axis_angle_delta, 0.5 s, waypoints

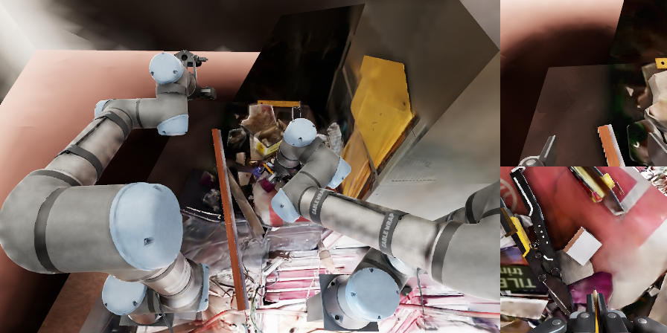R 380 -96 104, 10 10 -99, -67 74 0, 6. L 618 194 251, 53 -5 -85, -5 -100 3, 87. Camera -84 -8 960, 51 1 -86, 2 -100 0

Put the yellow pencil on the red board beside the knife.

right position: -1.4 -3.5 -0.1; rotation: 0.04 0.07 -1.00 36.1; gripper: 0.0
left gripper: 8.7
